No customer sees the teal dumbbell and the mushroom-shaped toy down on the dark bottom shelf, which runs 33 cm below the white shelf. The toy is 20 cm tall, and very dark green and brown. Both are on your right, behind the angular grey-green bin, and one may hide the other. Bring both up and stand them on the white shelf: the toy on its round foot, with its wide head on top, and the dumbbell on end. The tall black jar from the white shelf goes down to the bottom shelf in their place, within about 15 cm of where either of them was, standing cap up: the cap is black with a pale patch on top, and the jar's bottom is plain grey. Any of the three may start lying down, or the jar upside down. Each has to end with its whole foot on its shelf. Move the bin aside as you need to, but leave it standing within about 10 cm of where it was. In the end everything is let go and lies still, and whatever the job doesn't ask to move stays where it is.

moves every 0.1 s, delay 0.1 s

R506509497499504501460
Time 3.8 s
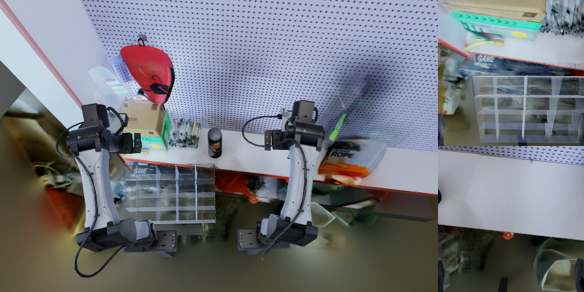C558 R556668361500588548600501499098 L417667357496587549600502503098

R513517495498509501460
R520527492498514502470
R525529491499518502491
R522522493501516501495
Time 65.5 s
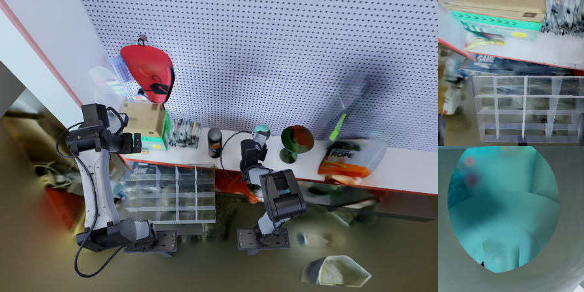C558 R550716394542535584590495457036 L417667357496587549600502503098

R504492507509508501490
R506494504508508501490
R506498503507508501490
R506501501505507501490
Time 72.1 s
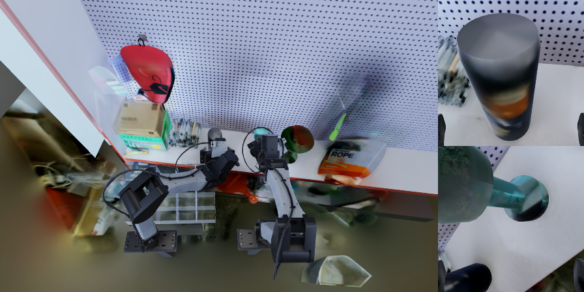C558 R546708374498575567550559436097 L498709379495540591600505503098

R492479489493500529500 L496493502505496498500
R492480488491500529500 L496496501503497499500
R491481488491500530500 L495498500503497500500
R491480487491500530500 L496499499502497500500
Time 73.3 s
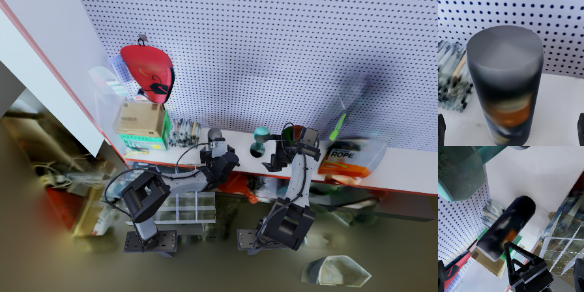C558 R547695366445564554491560420097 L498707380492535593600502508098

R490473489494501530500
R490476491496500523500
R490477491497500520500
R492477493498501518500
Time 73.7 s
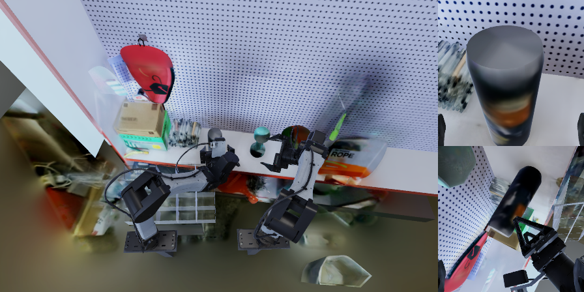C558 R546691364433553552475550417097 L498707380492535593600502508098

R494477494498501519500
R495480495499501516500
R495480495499501516500
R495479495499502516500
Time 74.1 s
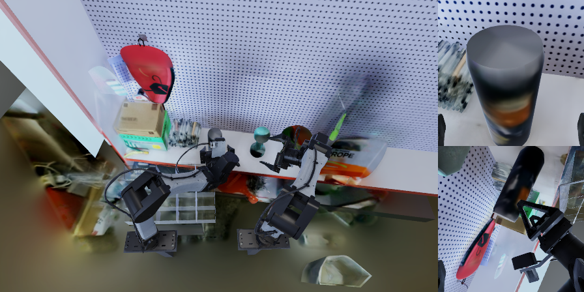C558 R546688363427545552467543416097 L498707380492535593600502508098

R496480496499501514500
R496483498500501510500
R496485498501500507500
R497487498502500505500
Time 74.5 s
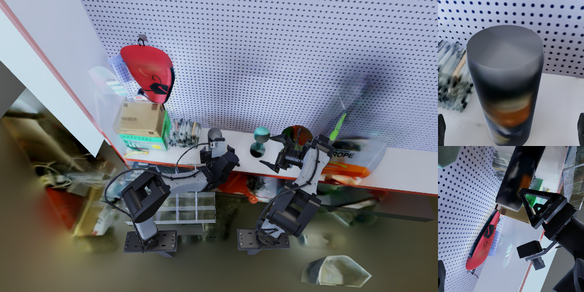C558 R545686363424539552462538416097 L498707380492536593600502508098

R497488498502500505500
R497488498502500504500
R498490499501500503500
R499493499
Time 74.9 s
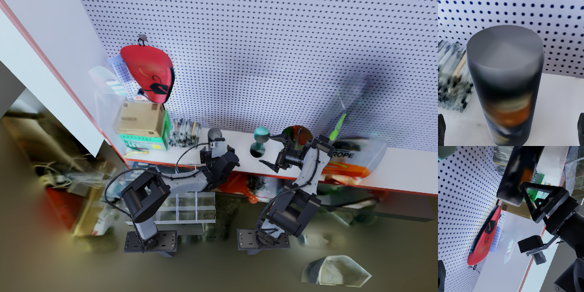C558 R544685362423536552461538416097 L498707380492536593600502508098

R499496499
hold
hold
hold
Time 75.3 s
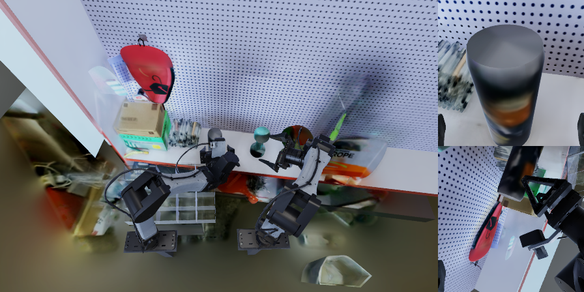C558 R544683362422535552461538416097 L498708380492536593600503508098

L498501510
L495502520
L494504529
L494505536
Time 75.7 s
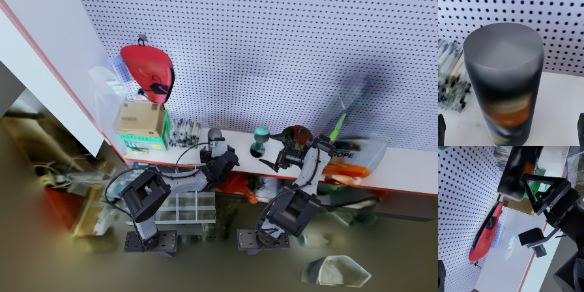C558 R544683362422535552461538416097 L497709381492537593600503507098

L499502534
L504496531503502498500
L506493527504502497500
L505492526504501497500
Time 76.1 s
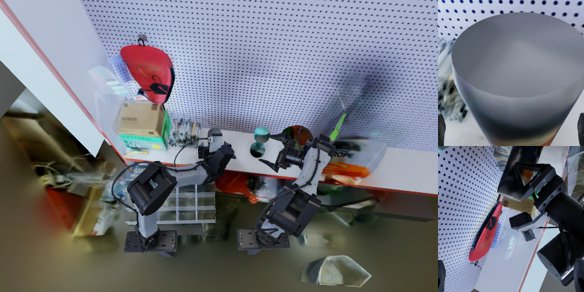C558 R544683362422535552461538416097 L495714389491539592600505507098

L504492520504501498500
L504491515503500498500
L504490511503500498500
L504490510503500498500
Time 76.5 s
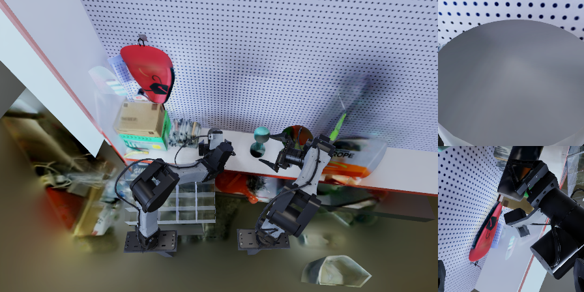C558 R544683362422535552461538416097 L495714392492538592600505507098

L503491509503500498500
L502492509503500498500
L501493508
L501494506502499499460
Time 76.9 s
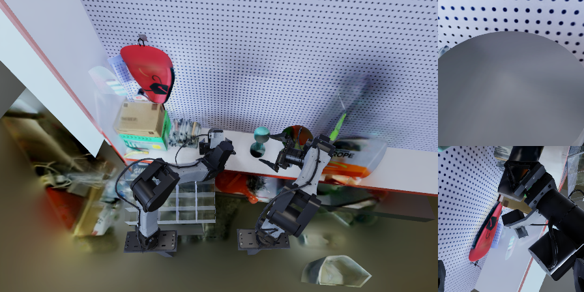C558 R544683362422535552461538416097 L496713394493537592600503506098

L501496503501500500460
L501499501500500500460
L500499500500500500460
L499499500500500500460
